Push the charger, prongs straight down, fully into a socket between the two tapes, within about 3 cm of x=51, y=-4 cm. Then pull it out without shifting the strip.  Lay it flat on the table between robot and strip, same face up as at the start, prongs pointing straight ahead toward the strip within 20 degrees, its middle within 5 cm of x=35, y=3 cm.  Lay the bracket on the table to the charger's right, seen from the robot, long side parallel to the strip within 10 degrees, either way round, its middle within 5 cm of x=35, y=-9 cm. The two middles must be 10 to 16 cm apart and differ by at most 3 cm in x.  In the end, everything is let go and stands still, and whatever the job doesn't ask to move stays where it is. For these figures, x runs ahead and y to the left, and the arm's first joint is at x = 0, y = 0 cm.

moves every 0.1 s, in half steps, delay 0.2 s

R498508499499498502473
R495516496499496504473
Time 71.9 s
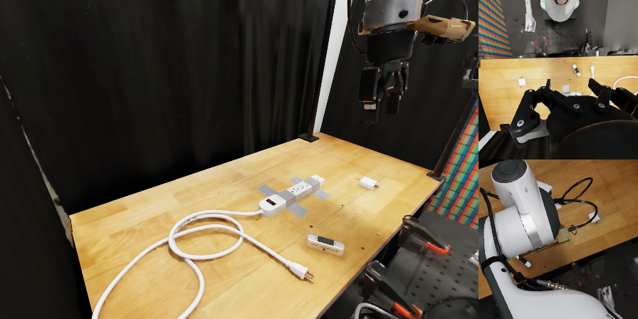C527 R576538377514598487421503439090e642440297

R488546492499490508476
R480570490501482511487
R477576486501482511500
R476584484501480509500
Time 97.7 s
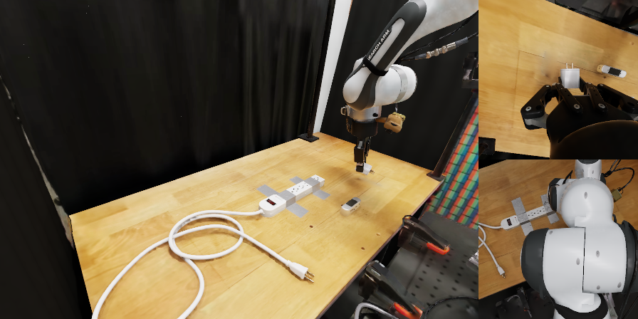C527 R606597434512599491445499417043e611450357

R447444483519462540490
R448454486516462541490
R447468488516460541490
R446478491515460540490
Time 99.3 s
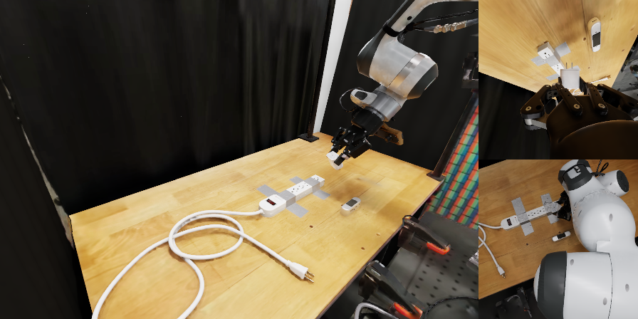C527 R573584421442580485519495402043e620445350

R429496519491464548490
R431500520489464547490
R435508519487464546490
R446514519487466542490
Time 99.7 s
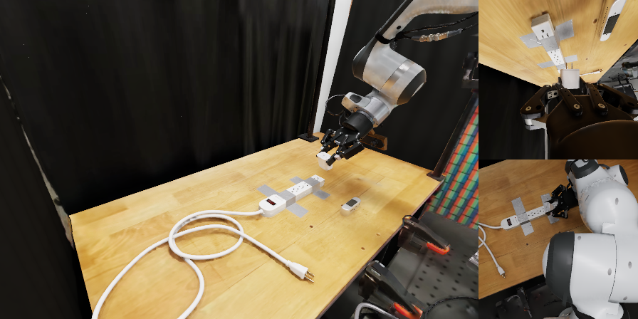C527 R564583418432566469538495408043e620450359

R458516520489472536490
R466516523490478531490
R472512523491480529490
R474508521492482527490
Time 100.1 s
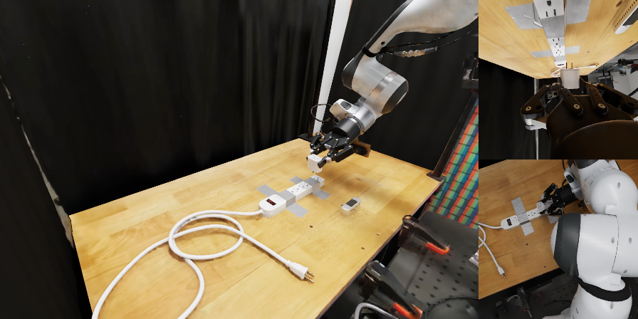C527 R558585417429553454552495415043e620458370

R474504521494482525490
R478502522495486523490e526558550
R479502521495488523490e529556547
R481500519495488523490
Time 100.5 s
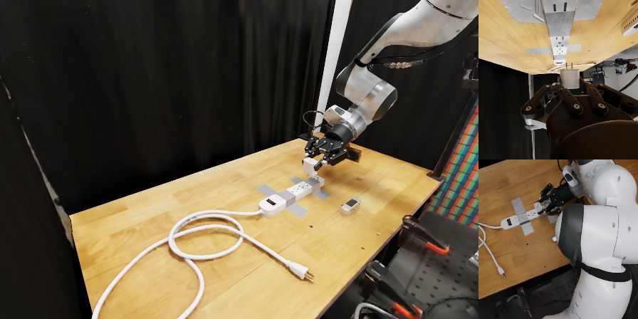C527 R555587416430545445559495419043e620465377

R485498520495492522490
R489496522498494518490
R491492522500496515490
R491490520501498515490
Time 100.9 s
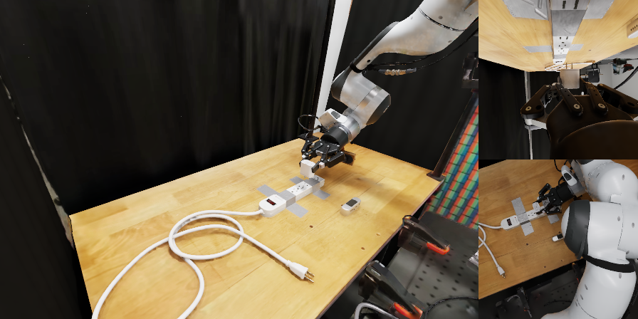C527 R553588416430540441563495423043e621470381

R492488518502498513490
R494488519502498513490
R495490515501500511490
R498496512499500508490
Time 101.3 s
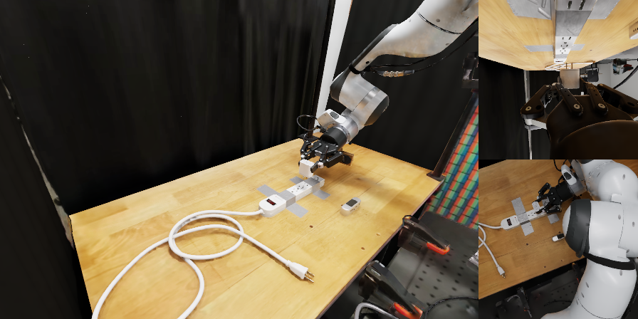C527 R552588417430539440564497423043e622471382

R498500506
hold
R496502499
R497500497
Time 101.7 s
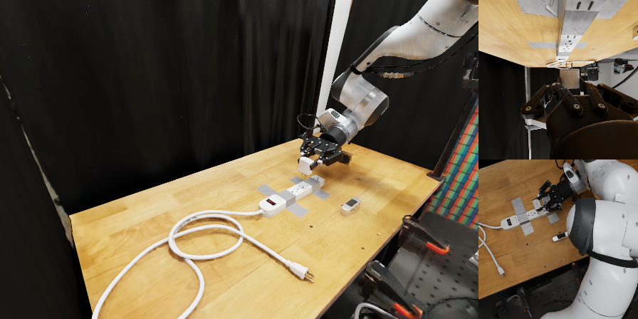C527 R552587419428536440564499423043e623473383

hold
hold
hold
hold
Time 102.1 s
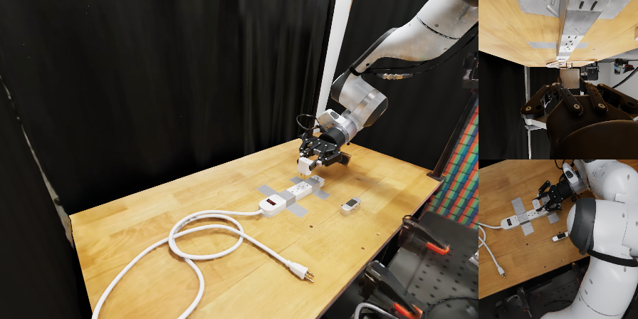C527 R552588419428535440564500423043e623474384

R501510498
R501520498
R500532500
R498540499
R499544502
R499542504e510524516
R498540508e512522514
R497538510
